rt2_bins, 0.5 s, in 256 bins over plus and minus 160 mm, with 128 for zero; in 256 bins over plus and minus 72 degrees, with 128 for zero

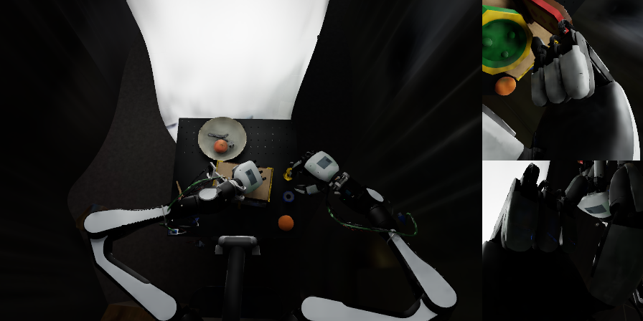R 383 -172 193, -25 83 -51, -89 -40 -21, 27, tips 40 97 68, 43 48 76, 23 76 1, 39 72 -12, 53 71 -25. L 393 8 112, -14 -11 -98, 60 -80 0, 81, tips 30 -126 78, 33 -21 88, 15 -76 10, 30 -76 -4, 44 -76 -15. Camera 64 6 1184, 37 0 -93, 3 -100 1

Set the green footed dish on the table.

0 147 180 122 109 131 110 158 128 129 128 128 127 128 128 128 128 128 128 128 128 128 128 129 130 142 126 126 129 199 129 135 128 129 121 127 128 128 128 128 128 128 128 128 128
